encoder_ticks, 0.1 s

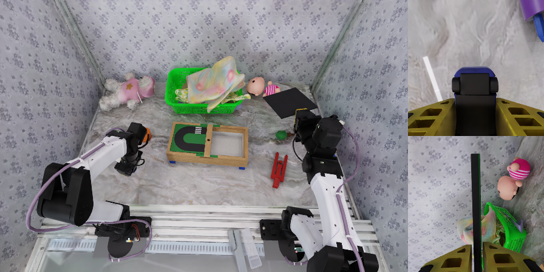R joints -9 49 37 -1 -11 80, 333 -321 276, 98 3 -20, -19 -14 -97, 6. L joints -13 78 45 -55 -19 -84, 216 318 54, 9 32 -94, 96 -28 -1, 29. Camera -171 -8 869, 56 2 -83, 3 -100 -1
1949,2600,2473,2040,1924,2958,6,1900,2932,2557,1423,1831,1094,29

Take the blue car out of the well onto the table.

1949,2600,2473,2040,1924,2958,0,1906,2955,2523,1482,1823,1083,0
